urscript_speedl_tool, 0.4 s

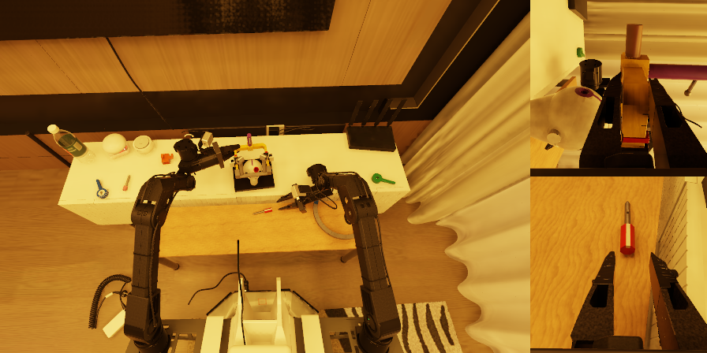R 60 944 354, -91 37 -19, -22 -3 98, 25. L -101 793 511, 92 0 39, 1 -100 -1, 18. Camera 982, 0 89 45, 100 0 0

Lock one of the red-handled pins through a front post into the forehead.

speedl(in_tool([-0.004, 0.011, 0.011, -0.02, 0.02, 0.01]), a=5) # right
rq_move(190) # right
speedl(in_tool([0.000, 0.000, 0.000, 0.00, 0.00, 0.00]), a=5) # left
rq_move(255) # left
